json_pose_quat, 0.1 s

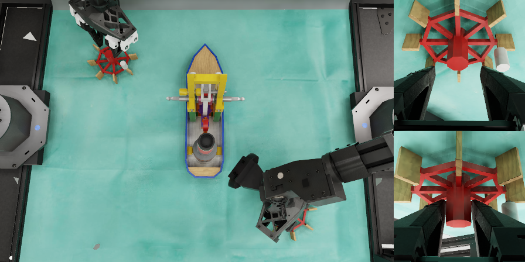R -199 -210 36, -30 -40 -87, 79 -61 0, 21. L 191 222 72, -21 15 -97, -58 -81 0, 44. Camera -133 2 687, 19 1 -98, 1 -100 -1
{"right": {"position": [-0.199, -0.210, 0.036], "rotation": [0.115, 0.867, 0.427, -0.230], "gripper": 0.021}, "left": {"position": [0.191, 0.222, 0.072], "rotation": [0.041, -0.944, 0.302, 0.125], "gripper": 0.044}}

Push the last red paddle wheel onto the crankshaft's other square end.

{"right": {"rotation": [0.115, 0.867, 0.426, -0.230], "gripper": 0.008}, "left": {"position": [0.187, 0.225, 0.056], "rotation": [0.041, -0.944, 0.303, 0.126]}}
